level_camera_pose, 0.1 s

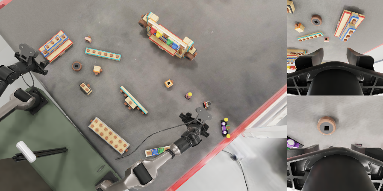R 259 1406 80, 21 91 35, -83 -3 56, 70. L -472 1284 354, 33 79 52, -84 0 54, 58. Camera 1498, 0 99 14, 100 0 0
R565851270521591535417497556070 L382821339533579552416500554058

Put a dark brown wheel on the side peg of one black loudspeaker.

R567860265520594529418500557070 L382821338533579552416500554059
